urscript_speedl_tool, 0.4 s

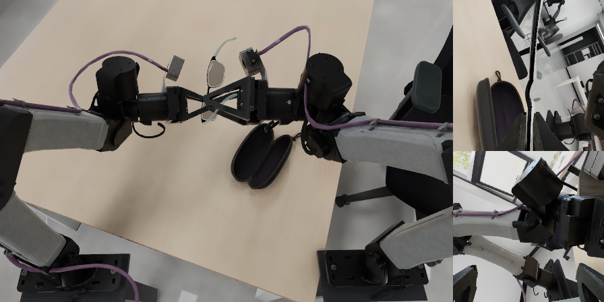R -23 460 327, -100 -1 2, 0 89 46, 75. L -38 556 392, 96 19 20, 26 -86 -44, 4. Camera 727, 0 89 45, 100 0 0

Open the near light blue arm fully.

speedl(in_tool([-0.053, -0.007, 0.002, 0.00, 0.01, -0.01]), a=5) # right
rq_move(43) # right
speedl(in_tool([-0.001, -0.001, 0.000, 0.00, 0.00, 0.00]), a=5) # left
rq_move(255) # left
